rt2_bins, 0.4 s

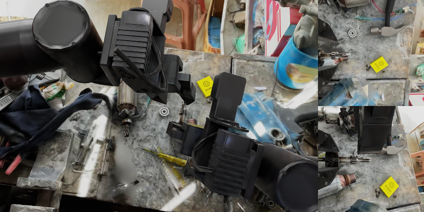R 345 -6 113, 39 27 -88, 2 -96 -28, 29. L 400 18 163, 12 -28 -95, 2 -96 28, 46. Camera 155 12 725, 36 7 -93, 18 -98 0

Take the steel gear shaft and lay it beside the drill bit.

0 135 130 129 129 129 122 255 126 126 128 128 128 128 142
